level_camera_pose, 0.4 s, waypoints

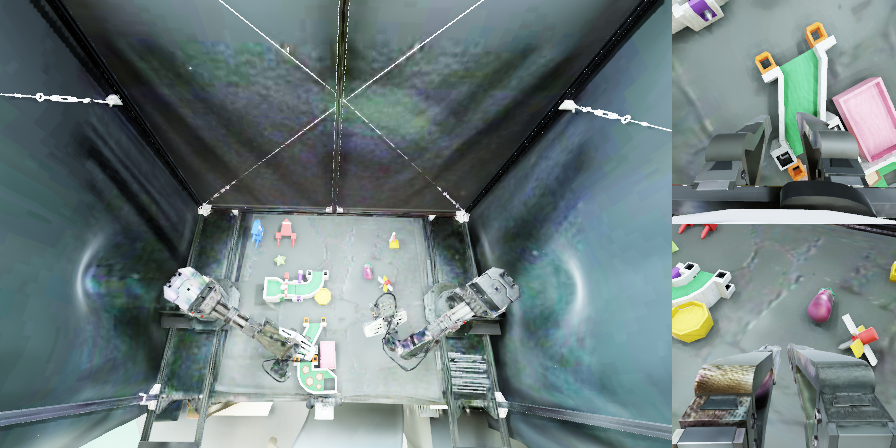R 160 1092 219, -30 58 76, 93 3 36, 4. L -97 1152 113, 14 97 22, 89 -2 -46, 23. Camera 1226, 2 90 45, 100 -2 0
R540773305470558576593503536004 L476788278514597522589498454023

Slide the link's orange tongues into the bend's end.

R540775305471557577593500536005 L477791281513597523589499454032
